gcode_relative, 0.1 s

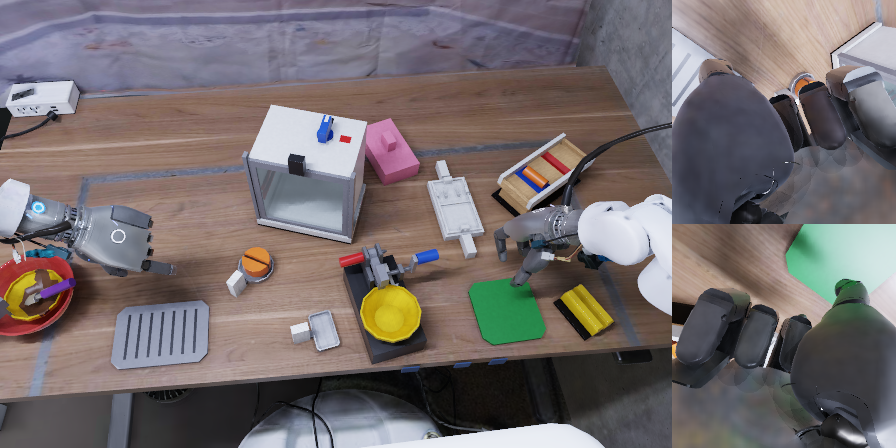R 423 -322 70, -22 0 -98, -98 3 22, 46, tips -36 -129 250, -33 -187 251, -8 -135 152, 11 -139 143, 32 -146 135. L 461 313 126, 25 3 -97, 1 -100 -3, 57, tips -26 134 243, -25 200 243, 0 141 147, 18 145 139, 35 150 128. Camera 36 32 885, 53 -5 -84, -10 -100 0

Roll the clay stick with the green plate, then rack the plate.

T1 G91 G1 X0.9 Y-0.2 Z1.3 A0.0 B0.0 C0.0 S50.1
T2 G91 G1 X0.0 Y0.0 Z0.0 A0.0 B0.0 C0.0 S59.8
